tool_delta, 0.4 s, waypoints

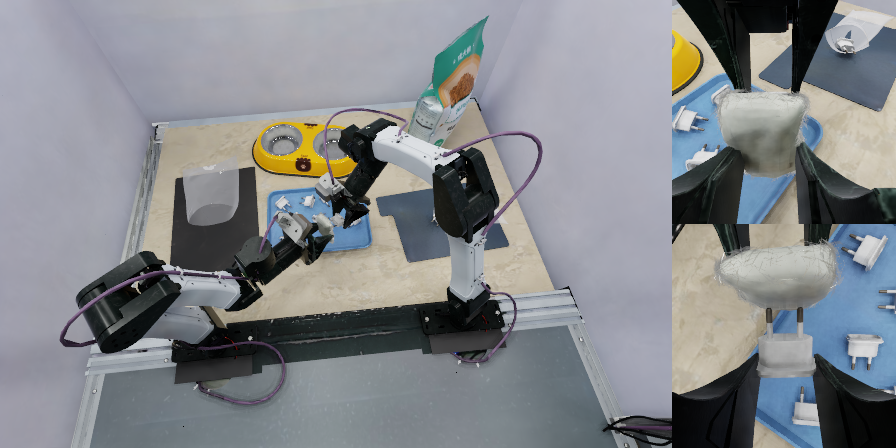R -1 768 441, -56 65 -51, -65 4 76, 38. L -44 752 400, 73 4 68, 68 0 -73, 34. Camera 889, -2 87 49, 100 2 0

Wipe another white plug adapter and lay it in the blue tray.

R472494528510501510462 L503501501500502500466
